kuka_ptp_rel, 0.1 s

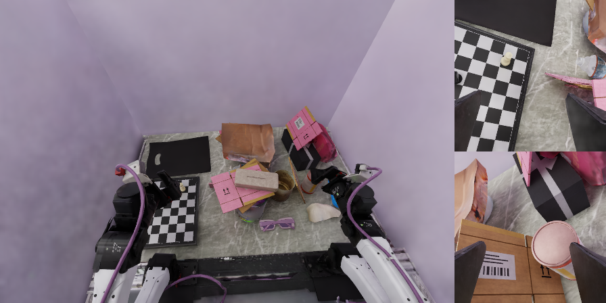R joints -2 34 18 7 3 29, 290 -309 185, 98 -9 -17, -16 -87 -47, 88. L joints -5 35 54 -45 -7 -25, 220 288 271, 90 3 -44, 19 -92 33, 88. Camera -82 72 826, 63 -1 -78, -5 -100 -3

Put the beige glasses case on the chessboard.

L: PTP_REL {A1 -0.60, A2 2.26, A3 2.19, A4 -1.16, A5 1.60, A6 2.65}
